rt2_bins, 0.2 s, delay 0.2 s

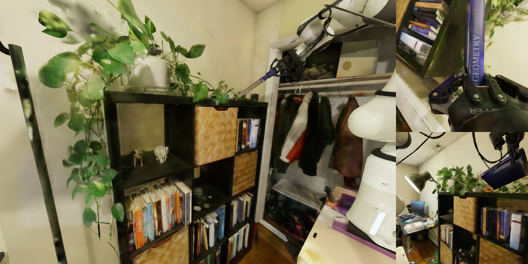R 559 -334 185, 81 21 -55, 43 42 80, 29. Camera 66 683 -46, 77 -61 -19, -61 -79 2

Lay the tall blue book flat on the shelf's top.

0 132 128 127 128 128 128 255
